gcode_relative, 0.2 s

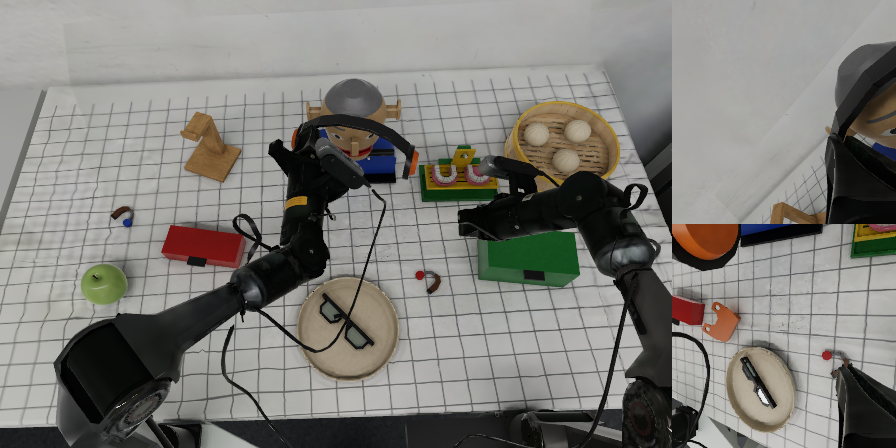R 316 -206 180, 25 46 -85, 6 -89 -46, 0. L 445 44 280, 99 -6 -8, -10 -61 -79, 5. Camera 4 3 857, 44 1 -90, -3 -100 -3

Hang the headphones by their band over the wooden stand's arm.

T2 G91 G1 X-5.8 Y0.3 Z0.1 A-0.1 B0.5 C0.1 S0.0
